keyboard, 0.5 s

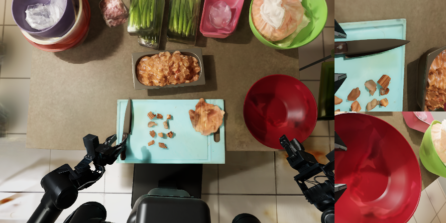R 479 768 -53, -3 70 72, 91 32 -27, 50. L -214 855 -55, 41 72 56, 91 -33 -24, 53. Camera 930, -1 100 8, 100 1 0

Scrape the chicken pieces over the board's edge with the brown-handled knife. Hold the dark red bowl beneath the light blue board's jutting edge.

R> d71 f8 k10 e6 j6 x1 L> d2 f8 s6 k8 q3 j12 x1
